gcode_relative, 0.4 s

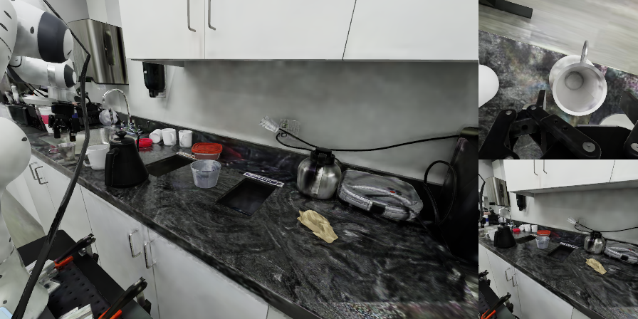R 344 606 101, -18 -5 -98, -27 96 0, 89. Camera 25 -483 384, 81 47 -36, 52 -85 6

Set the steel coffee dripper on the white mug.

G91 G1 X-0.5 Y0.2 Z-24.8 A0.0 B0.0 C0.0 S85.5
